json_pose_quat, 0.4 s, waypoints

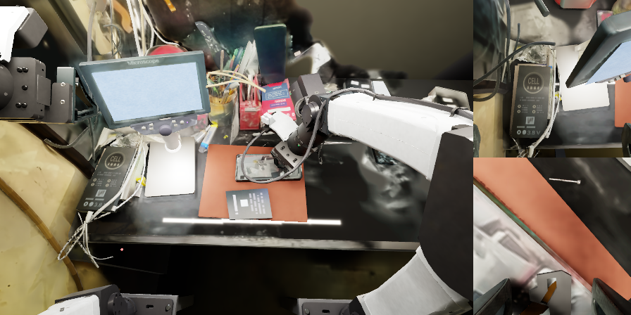R 358 -117 30, 16 18 -97, 72 -70 -1, 56. L 280 272 301, 48 -1 -88, 0 -100 1, 98. Camera 58 2 556, 49 1 -87, 2 -100 0
{"right": {"position": [0.358, -0.117, 0.030], "rotation": [0.052, -0.914, -0.387, -0.110], "gripper": 0.056}, "left": {"position": [0.280, 0.272, 0.301], "rotation": [0.005, 0.969, 0.001, 0.246], "gripper": 0.098}}

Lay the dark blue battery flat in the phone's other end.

{"right": {"position": [0.343, -0.099, 0.068], "rotation": [0.062, -0.880, -0.441, -0.163], "gripper": 0.091}, "left": {"position": [0.280, 0.272, 0.302], "rotation": [0.006, 0.969, 0.001, 0.246]}}
